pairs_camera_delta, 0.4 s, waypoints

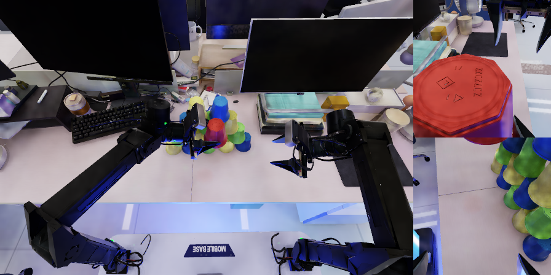R 209 43 601, -79 15 59, 22 -83 51, 71. L 26 -11 609, 96 3 28, 12 85 -51, 65. Camera 805, 0 -53 -85

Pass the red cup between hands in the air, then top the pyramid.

R: position x=+10 y=+1 z=-3 rotation rx=+0.0 ry=+0.0 rz=+0.8 grip=+1 | L: position x=-46 y=-96 z=-33 rotation rx=-0.6 ry=-2.3 rz=-3.0 grip=-21
